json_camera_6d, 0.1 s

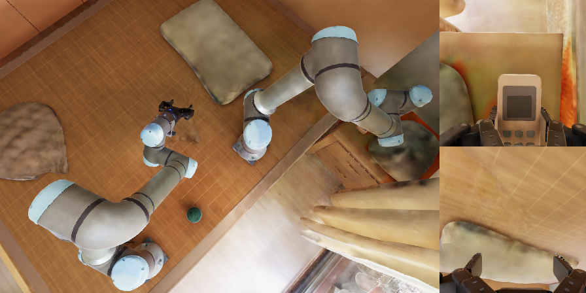R -177 -200 1077, 23 -54 81, -95 -29 7, 88. L 739 -113 1143, 0 24 97, -63 -75 19, 51. Camera 1141, 0 -25 -97
{"right": {"position": [-0.177, -0.200, 1.077], "rotation": [-0.197, 0.789, 0.582, -0.954, -0.292, 0.073], "gripper": 0.088}, "left": {"position": [0.739, -0.113, 1.143], "rotation": [-0.776, 0.611, -0.154, -0.630, -0.753, 0.188], "gripper": 0.051}}

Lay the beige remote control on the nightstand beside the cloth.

{"right": {"position": [-0.176, -0.200, 1.077], "rotation": [-0.198, 0.790, 0.581, -0.953, -0.293, 0.074], "gripper": 0.088}, "left": {"position": [0.734, -0.101, 1.192], "rotation": [-0.777, 0.610, -0.157, -0.630, -0.754, 0.186], "gripper": 0.011}}
